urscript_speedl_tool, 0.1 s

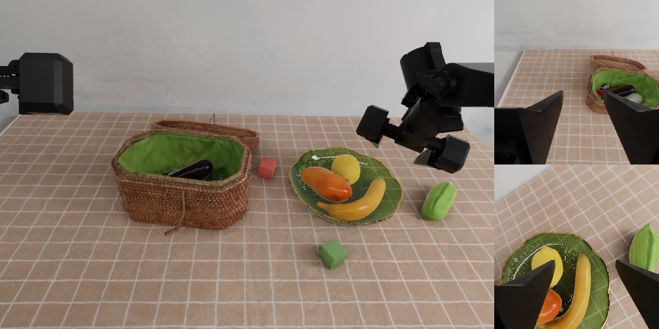R 322 386 502, 15 86 50, 87 13 -48, 75. L -281 198 356, -3 63 78, 100 1 4, 50. Camera 511, 2 65 76, 100 -3 0

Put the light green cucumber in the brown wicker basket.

speedl(in_tool([-0.006, 0.233, 0.058, -0.42, 0.35, 0.30]), a=5) # right
rq_move(33) # right
speedl(in_tool([0.000, 0.000, 0.000, 0.00, 0.00, 0.00]), a=5) # left
rq_move(105) # left
